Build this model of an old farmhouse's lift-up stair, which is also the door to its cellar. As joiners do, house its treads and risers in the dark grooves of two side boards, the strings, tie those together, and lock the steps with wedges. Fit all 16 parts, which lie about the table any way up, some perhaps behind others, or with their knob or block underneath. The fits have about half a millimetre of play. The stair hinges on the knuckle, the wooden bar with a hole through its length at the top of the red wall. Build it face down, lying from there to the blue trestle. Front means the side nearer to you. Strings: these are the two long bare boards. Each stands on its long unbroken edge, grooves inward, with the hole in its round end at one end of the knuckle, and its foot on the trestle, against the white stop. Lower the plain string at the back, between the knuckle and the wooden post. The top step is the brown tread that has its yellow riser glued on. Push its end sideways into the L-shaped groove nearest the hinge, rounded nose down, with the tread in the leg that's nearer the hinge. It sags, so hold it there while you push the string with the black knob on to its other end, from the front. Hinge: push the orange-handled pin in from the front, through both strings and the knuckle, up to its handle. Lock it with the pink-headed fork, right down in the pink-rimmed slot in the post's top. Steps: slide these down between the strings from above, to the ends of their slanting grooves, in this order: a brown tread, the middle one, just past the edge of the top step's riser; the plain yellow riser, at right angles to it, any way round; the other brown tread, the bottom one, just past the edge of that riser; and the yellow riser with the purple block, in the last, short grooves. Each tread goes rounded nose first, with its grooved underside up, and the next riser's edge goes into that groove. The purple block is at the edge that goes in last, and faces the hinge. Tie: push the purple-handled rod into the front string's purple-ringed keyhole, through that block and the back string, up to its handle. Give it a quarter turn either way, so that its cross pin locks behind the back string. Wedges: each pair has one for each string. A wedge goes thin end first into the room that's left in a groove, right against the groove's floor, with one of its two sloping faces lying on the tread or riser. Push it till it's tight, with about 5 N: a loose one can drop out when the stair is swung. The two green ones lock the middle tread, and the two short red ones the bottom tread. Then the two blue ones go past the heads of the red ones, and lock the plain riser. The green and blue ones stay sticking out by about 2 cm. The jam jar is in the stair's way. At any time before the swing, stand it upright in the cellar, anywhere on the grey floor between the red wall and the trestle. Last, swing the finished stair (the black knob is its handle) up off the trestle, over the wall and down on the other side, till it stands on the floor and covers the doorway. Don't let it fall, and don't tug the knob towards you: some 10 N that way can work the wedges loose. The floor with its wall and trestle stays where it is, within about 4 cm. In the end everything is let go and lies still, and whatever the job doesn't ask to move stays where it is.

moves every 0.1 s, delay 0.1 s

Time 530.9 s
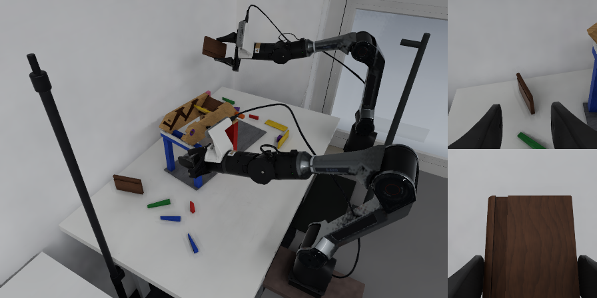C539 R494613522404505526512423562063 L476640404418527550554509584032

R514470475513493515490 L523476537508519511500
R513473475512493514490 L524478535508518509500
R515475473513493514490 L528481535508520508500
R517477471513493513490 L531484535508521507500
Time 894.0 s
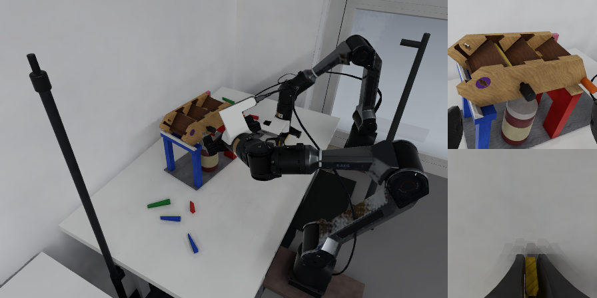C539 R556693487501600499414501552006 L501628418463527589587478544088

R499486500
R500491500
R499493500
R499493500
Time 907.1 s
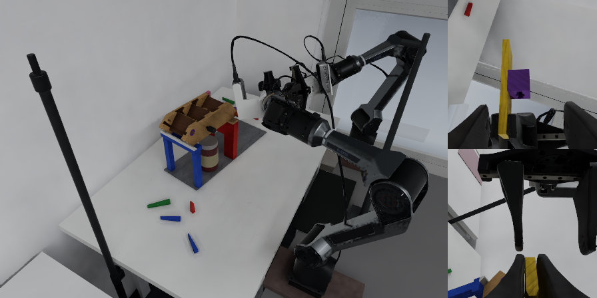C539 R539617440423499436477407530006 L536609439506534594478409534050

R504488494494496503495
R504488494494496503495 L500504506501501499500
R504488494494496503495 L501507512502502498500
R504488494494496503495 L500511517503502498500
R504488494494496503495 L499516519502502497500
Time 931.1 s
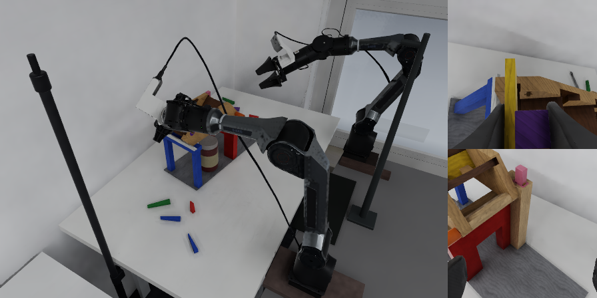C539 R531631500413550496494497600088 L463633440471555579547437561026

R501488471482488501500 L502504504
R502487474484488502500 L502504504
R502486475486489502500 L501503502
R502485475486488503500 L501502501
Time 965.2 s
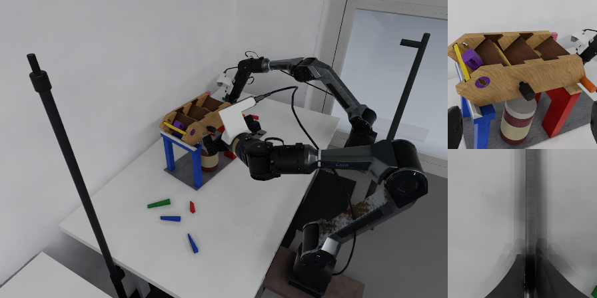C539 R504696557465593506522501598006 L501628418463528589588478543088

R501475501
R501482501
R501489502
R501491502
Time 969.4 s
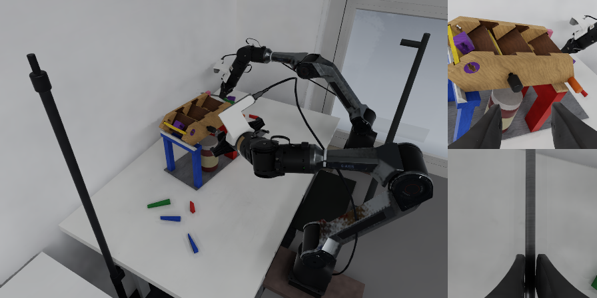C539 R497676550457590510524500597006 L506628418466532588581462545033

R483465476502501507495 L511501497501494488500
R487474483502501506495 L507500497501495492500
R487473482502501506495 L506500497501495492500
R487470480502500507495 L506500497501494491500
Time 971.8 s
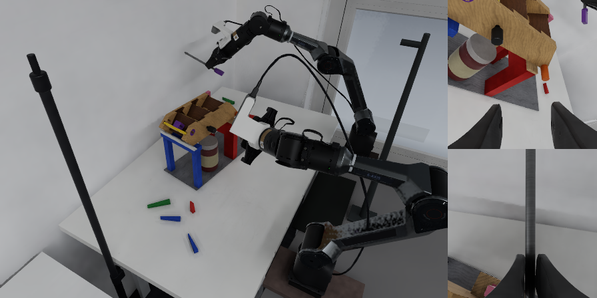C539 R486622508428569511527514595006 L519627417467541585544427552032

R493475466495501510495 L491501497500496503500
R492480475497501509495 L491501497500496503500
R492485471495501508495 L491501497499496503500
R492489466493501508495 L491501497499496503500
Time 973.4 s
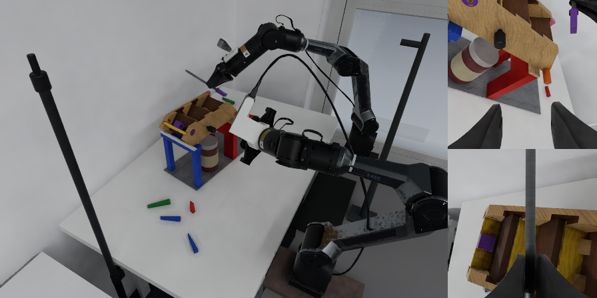C539 R490620465425566493535549580006 L518627417466541585544427553032

R498507460490501504495 L495501498
R496505468493500504495 L496502498
R498505467492500504495 L496502498
R500506465492501503495 L496502498
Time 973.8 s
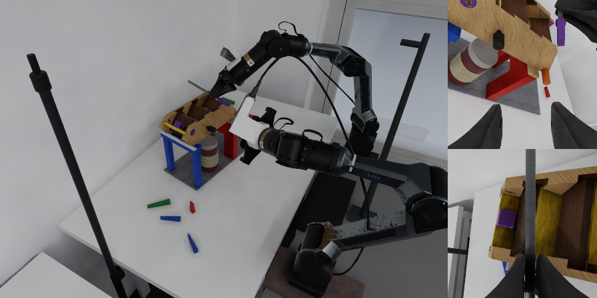C539 R492622455426566488537556574006 L518627417465541585544427553032

R502508460490501503495 L496502498
R499505468493500503495 L496502498
R500505469493500503495 L496502498
R501505471494500503495 L495502498
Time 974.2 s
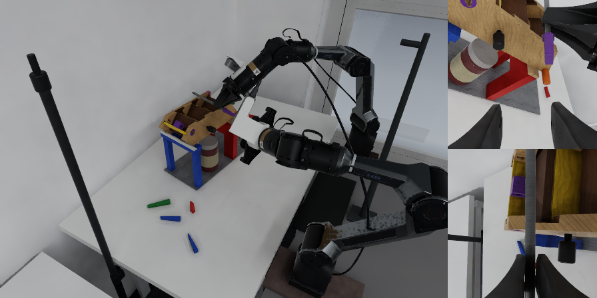C539 R496625445427566483541562567006 L518627417465541585544427553032

R501507471493500503495 L495502498
R500506472494499503495 L495502498
R497504480497499504495 L495502498
R496503484498499504495 L495502498
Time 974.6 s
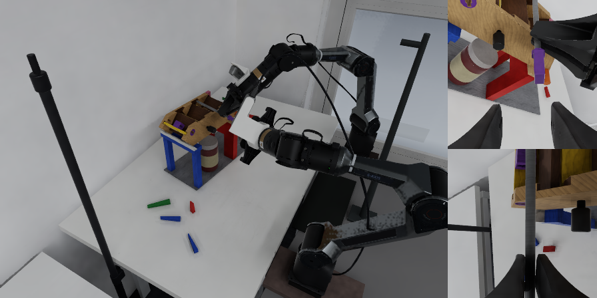C539 R499627438428566479544567561006 L518627417465541585544427553032

R496502485498499504495 L495501498
R496502485498499504495 L496501498
R496502486499499504495 L496501498
R496502486499499504495 L496501498
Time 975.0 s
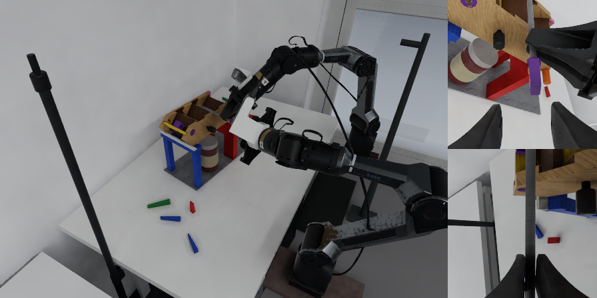C539 R501628434429566477545568557006 L518627417465541585544427553032

R495502487499498504495 L495501498
R495503487499498504495 L495501498
R494503488500498504495 L496501498
R494502489500498504495 L497501498
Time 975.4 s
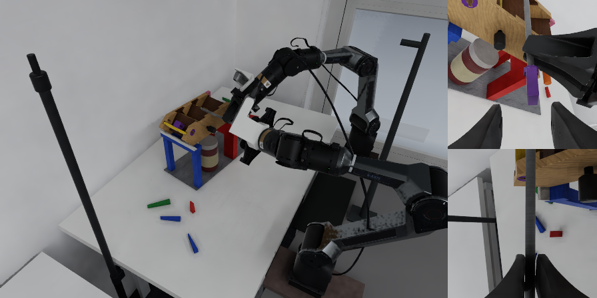C539 R502628432429566476546569556006 L518627417465541584544427553032

R492501492500498505495 L497501499
R492501494501498505495 L497500499
R491501494501499505495 L496499498
R491500494501499505495 L497500498
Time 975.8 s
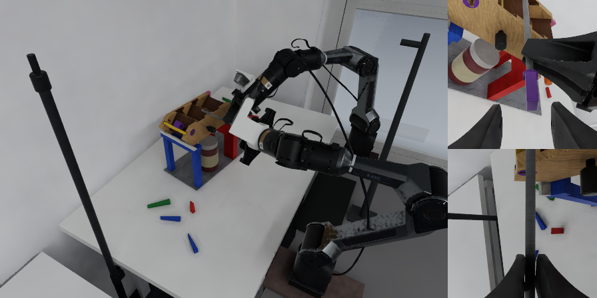C539 R502628431429566476546570555006 L518627417465541584544428553032

R491500494501498505495 L497500499
R491500494502498505495 L498500499
R491501494502498505495 L498500499
R491500494502498505495 L497500499
R491500494502498505495 L497500499
R491500495502498505495 L497500499
R491501495502498505495 L497500499
R491500495501498505495 L497500499
R491501495502498505495 L497500499
R491501495502498505495 L497500499
R491501494502498505495 L497500499
R491501494502498505495 L497500499
R491501495501498505495 L498500499
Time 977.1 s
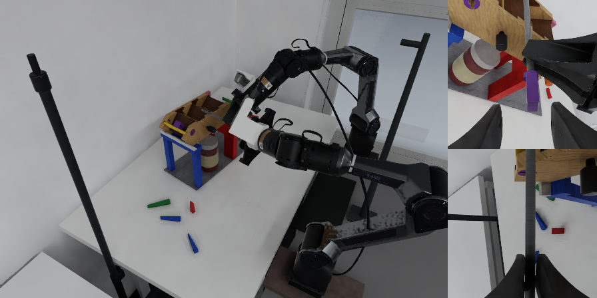C539 R502628431429566476546570555006 L517627417464541584544428554032

R491500494501498505495
R491500494502498504495
R492500494502498504495
R492500495501498504495
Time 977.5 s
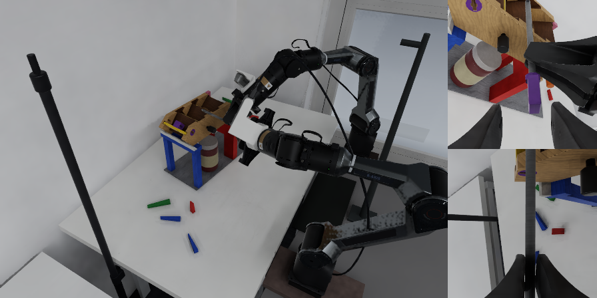C539 R502628431428566476546570555006 L517627417464540584544428554032

R492502495502498504495
R492502495502498504495
R492502494502498504495
R492502495502498504495
R492502495502498504495
R492502495502498504495
R492502495502498504495
R492502495502498504495
R492502495501498504495
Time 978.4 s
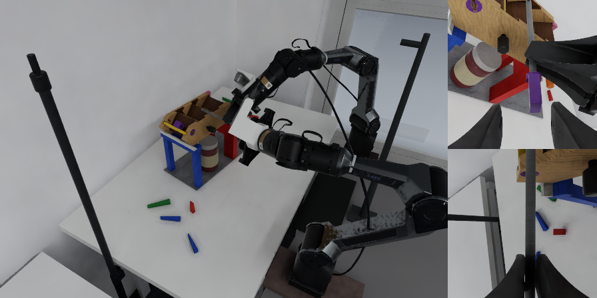C539 R502627431428565476545571555006 L517627417463540584544428554032

R494503496501498502495
R496505497
R497506498
R497505498
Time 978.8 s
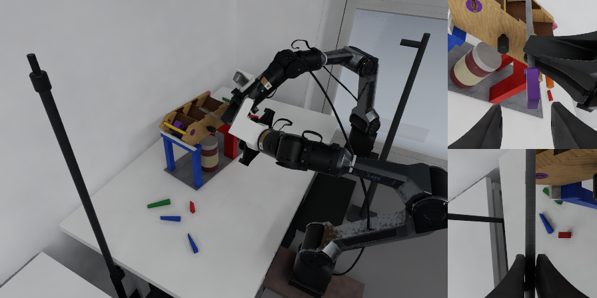C539 R501627430427563475542571556006 L517627417463540584544428554032

R497504499
R497504498
R497504498
R498504498
R498503498
R498503498
R498503499
R497503499
R497503499
R498503498
R498503498
R498503498
R498503498
R498503498
R498503498
R498502499
R498502499
R498502499 L497502507
R498502498 L495504514500501501500
R498502498 L495504512
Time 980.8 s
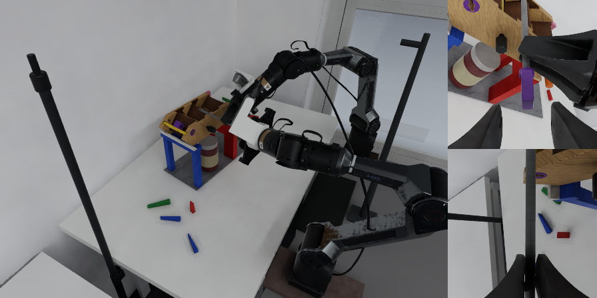C539 R501628430427564475543571557006 L517627418464539585546429553032

R498501498 L493506512
L493507512
L493507512500500500500
L495504509
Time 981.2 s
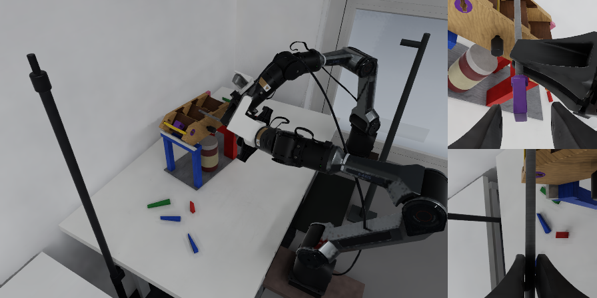C539 R500629430427564476543570557006 L515629422464540584546429553032

L495504507
L495504507
L495504507
L496504507
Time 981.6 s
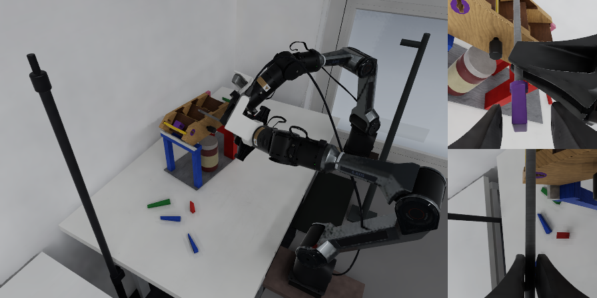C539 R500628430427564475542571557006 L514630425464539585546428553032

L496504507
L496504506
L497503504
L498502502
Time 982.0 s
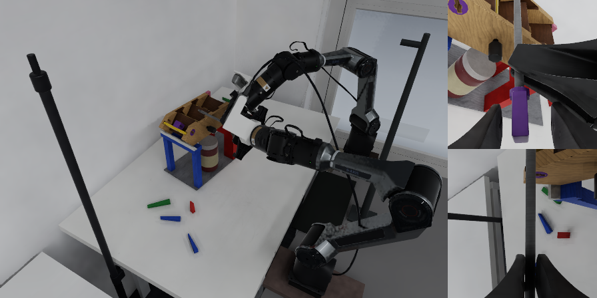C539 R500628430427564475542571557006 L513631426464539585545428553032

L499501501
hold
hold
L499502501
L498504501499502500500
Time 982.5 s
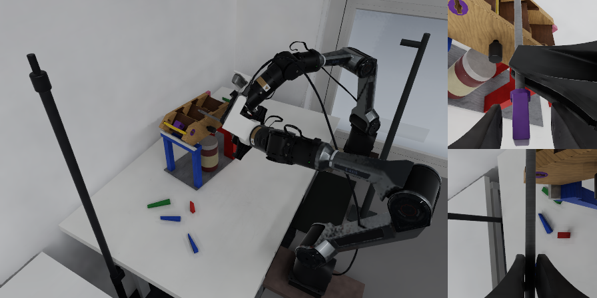C539 R500628430427564475542571557006 L513631427464539584545428553032

L498503500499502500468
L499503500499501500468
L501502500499501500482
L501501500500501500491
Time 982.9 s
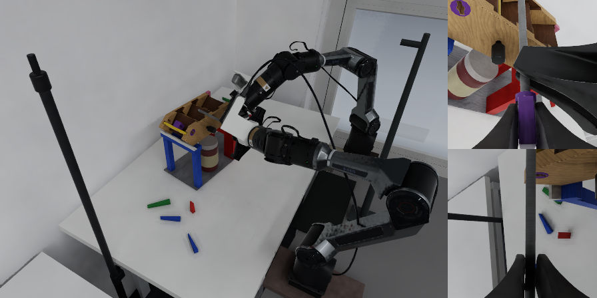C539 R500628430427563475542571556006 L512632427464540584546429553010

L501500500500501500491
L501501500500501500491
hold
hold
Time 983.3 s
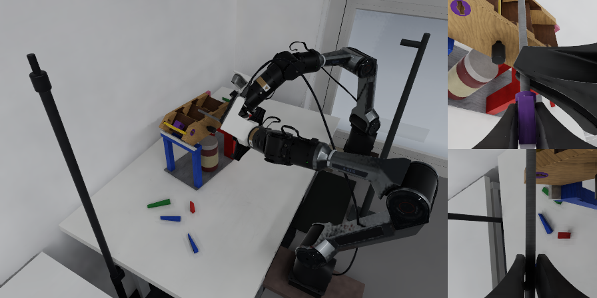C539 R500628430427564475542571557006 L512632427464539585546428553010

hold
hold
R501500501500500500514
R501500501500500500513
R501500500500500500509
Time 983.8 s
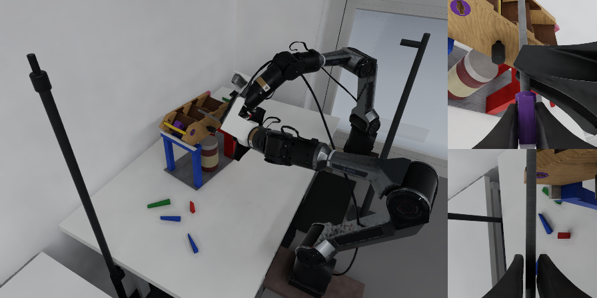C539 R500628430427563475542571557018 L513632427465539585546429553010

R501501500
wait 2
R505498502
R509495503
R512493504
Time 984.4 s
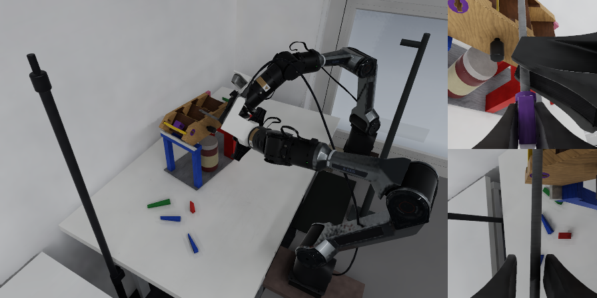C539 R500628430427563475542571557018 L513632427465540585547429552010

R513491505
R516490505
R518490506
R520490507
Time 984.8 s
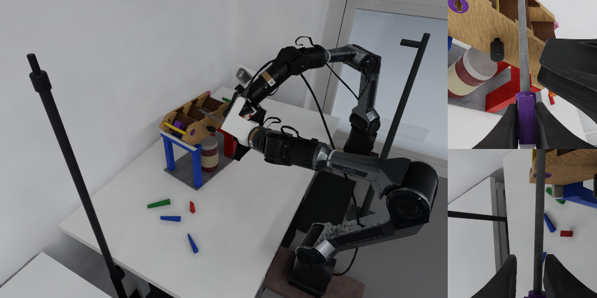C539 R503624431426562474541572556018 L513632427465540585547429552010

R520490508
R515496506
R509501503502501497500
R505506502502501497500
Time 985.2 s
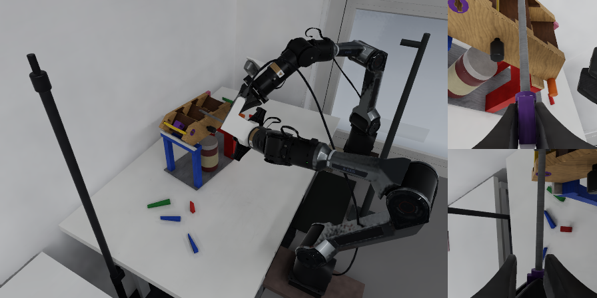C539 R508619433425561474540573556018 L513632427465540585546429552010

R503507502502501497500
R501506503
R501506503
R501505503
R501505503
R501505503
R501505503
R501505503
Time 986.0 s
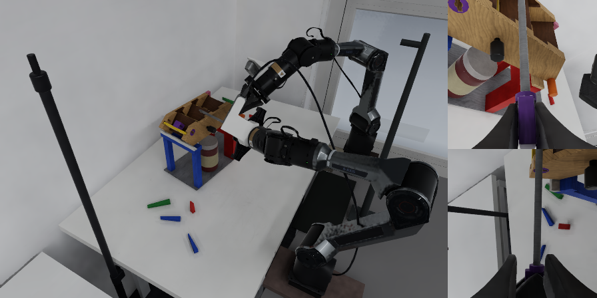C539 R509619432426562474541572556018 L513632427465540585546429552010

R501504502
R501504502
R501504501
R501504501
R500504502
R500504502
R500504502
R500504502
R500504502
R500504501
R500503501
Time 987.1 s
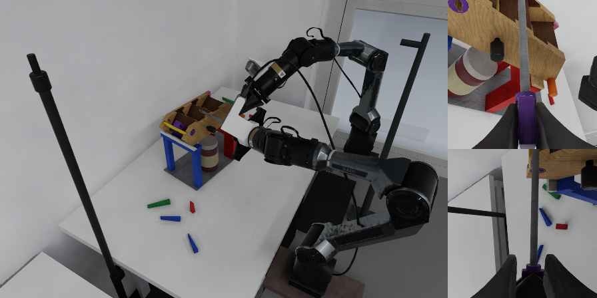C539 R509620433426563475542571556018 L513632427465540585546429552010

R500502501
R500502500
R500502500
R500502500
R500502500
R500502500
R500502500
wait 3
R500502502503497501540 L507494494501502503491
R500501505506494502540 L515488487501503506491
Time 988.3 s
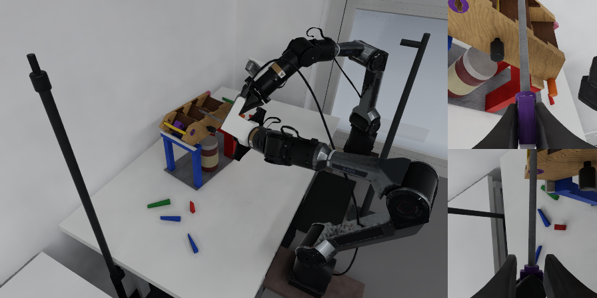C539 R509620433427563476542571557025 L513632427465540585546429552010

R501501508511489503540 L525487480502504510491
R501497510513487504537 L532490475501505513491
R501495513513486505524 L519511477497503509491
R502493513512486505509 L503528481493500504491
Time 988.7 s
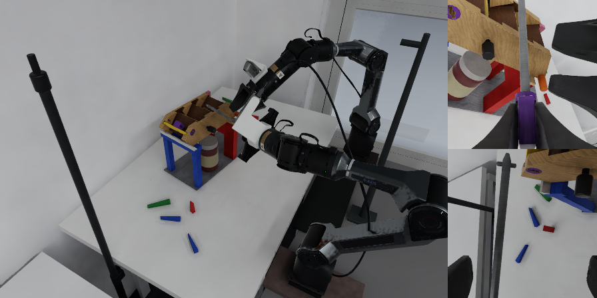C539 R509622435429565475531562572087 L519628419463533587556433550010

R502494510509488504500 L495531487493499500491
R502494510510488504500 L490532491494498496491
R503495511511486505500 L487533493494498494491
R503495512513484506500 L487532496495498493491
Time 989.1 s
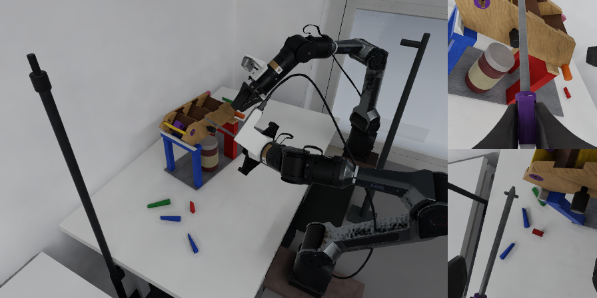C539 R510621438430566473517553583088 L516637414459540582554438557010

R503494512514483506500 L488530498495498493491
R503493511513483507500 L490520503497499495491
R504492511513483507500 L490512506499499496491
R504492511513483507500 L494507506
